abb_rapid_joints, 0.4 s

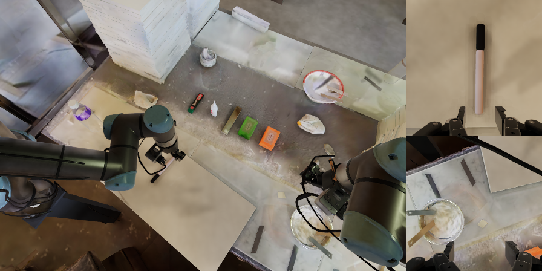R joints 89 -92 99 -97 -90 19, 475 -377 272, 0 0 -100, 35 94 0, 72. L joints 33 -71 106 -125 -90 -49, 419 102 70, 1 0 -100, 14 99 0, 44. Camera 226 -151 907, 36 20 -91, 49 -87 0
T_ROB_R: MoveAbsJ [89.0,-92.1,99.2,-97.1,-90.1,19.4], vmax, fine, tool0;
T_ROB_R: g_MoveTo 72.4;
T_ROB_L: MoveAbsJ [33.1,-70.8,105.7,-125.3,-89.7,-49.0], vmax, fine, tool0;
T_ROB_L: g_MoveTo 44.3;

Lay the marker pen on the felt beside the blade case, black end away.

T_ROB_L: MoveAbsJ [29.0,-76.0,113.2,-127.4,-89.6,-51.8], vmax, fine, tool0;
T_ROB_L: g_MoveTo 44.6;
